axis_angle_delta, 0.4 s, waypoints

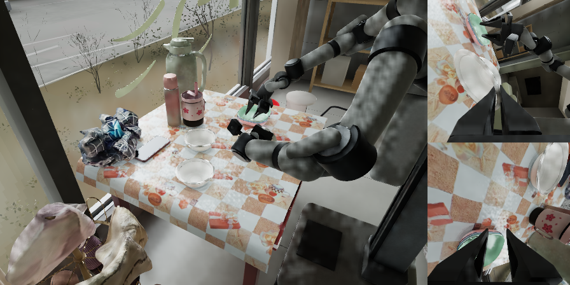R 494 -135 95, 40 21 -89, 81 37 45, 34. L 365 44 143, 2 -98 -20, -33 -20 92, 7. Camera 130 821 673, 40 -71 -58, -87 -49 0

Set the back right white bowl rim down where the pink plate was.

right position: 2.4 4.0 -0.6; rotation: 0.17 -0.33 0.93 7.9; gripper: 3.4
left position: -0.5 -0.6 0.0; rotation: -0.55 0.71 0.45 8.6; gripper: 0.6
